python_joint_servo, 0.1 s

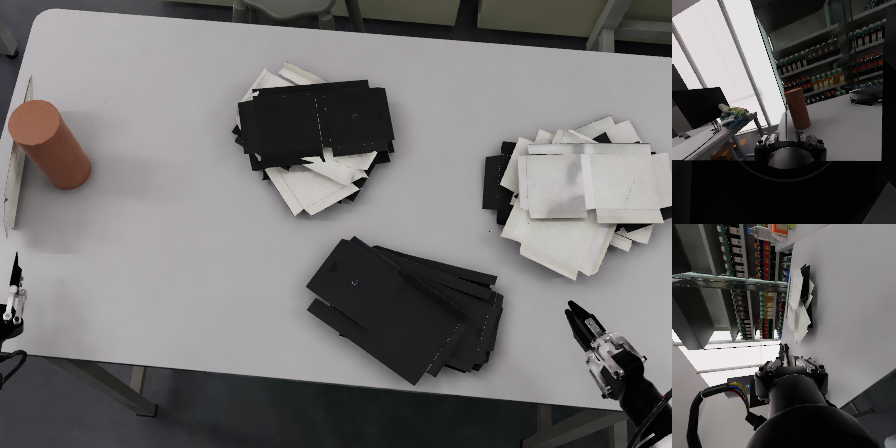R joints -113 23 48 106 142 -20 -18, 448 -323 119, 80 57 -21, -17 -12 -98, 25. L joints 110 -42 -41 -113 -31 -6 -24, 432 456 77, 96 18 -21, 12 -95 -30, 39. Camera 141 -54 1117, 36 5 -93, 14 -99 0
right.servo_j([-1.977, 0.397, 0.845, 1.850, 2.485, -0.351, -0.317])
right.gripper.move(0.025)
left.servo_j([1.920, -0.738, -0.724, -1.964, -0.542, -0.105, -0.417])
left.gripper.move(0.039)

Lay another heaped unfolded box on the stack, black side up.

right.servo_j([-1.995, 0.406, 0.860, 1.870, 2.464, -0.334, -0.314])
right.gripper.move(0.024)
left.servo_j([1.918, -0.738, -0.720, -1.961, -0.541, -0.106, -0.420])
left.gripper.move(0.040)
